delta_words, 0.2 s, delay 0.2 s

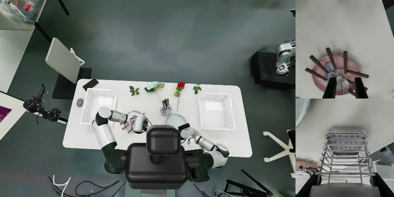R 170 1347 102, -62 77 -16, 26 1 -96, 78. L -61 1258 191, 3 100 -3, -53 -1 -85, 27. Camera 1434, 0 94 35, 100 0 0

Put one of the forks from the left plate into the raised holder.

R right 2 up 17 away 3 tipaway 0 close 41 L left 2 down 34 away 2 tipaway 0 close 2
